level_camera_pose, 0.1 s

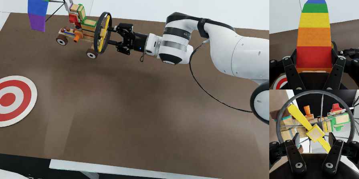R -110 671 644, -96 -3 28, 8 -98 20, 64. L -248 392 691, 14 86 48, 96 -1 -28, 75. Camera 859, -1 87 49, 100 1 0
R472668411404497528508402520064 L438598423514586548596499472075

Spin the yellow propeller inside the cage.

R472668411404497528495404473064 L438598423514586548596499472034
